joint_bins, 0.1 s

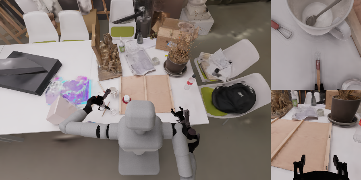R joints -66 9 34 -126 29 -6 33, 249 -336 162, 93 23 -29, 23 -97 -3, 71. L joints -29 72 60 -105 -89 58 22, 328 334 11, 12 -5 -99, -37 -93 0, 6. Camera -181 23 1357, 47 0 -88, -1 -100 -1

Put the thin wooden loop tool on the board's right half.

128 128 128 128 128 128 128 255 128 129 128 127 127 128 129 11
